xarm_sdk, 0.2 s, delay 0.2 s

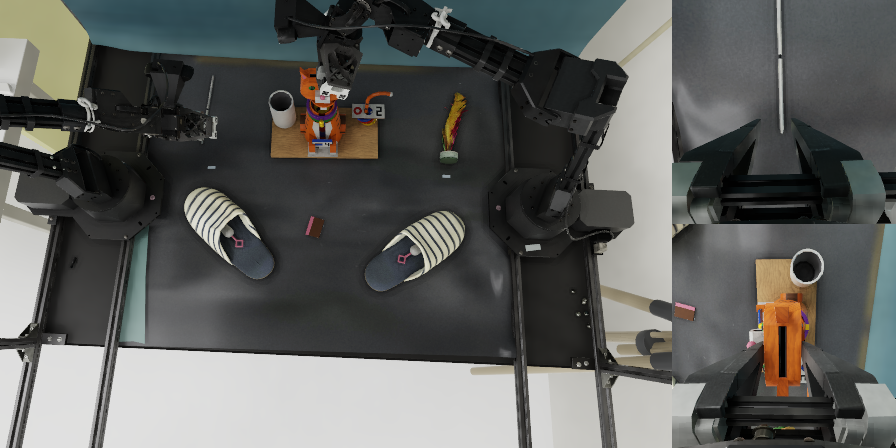R 179 12 240, -2 34 -94, 100 2 -1, 32. L 155 307 60, 41 -3 -91, -5 -100 1, 27. Camera -269 -23 943, 23 0 -97, 4 -100 1
right.set_servo_cartesian([178.8, 12.0, 240.1, -179.2, -19.9, 91.0])
right.set_gripper_position(415)
left.set_servo_cartesian([155.3, 306.7, 59.6, 179.4, -24.5, -2.7])
left.set_gripper_position(350)

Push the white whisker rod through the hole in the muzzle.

right.set_servo_cartesian([180.0, 14.3, 234.1, -179.4, -20.4, 91.0])
right.set_gripper_position(250)
left.set_servo_cartesian([155.1, 304.2, 51.2, 179.7, -24.4, -3.0])
left.set_gripper_position(351)
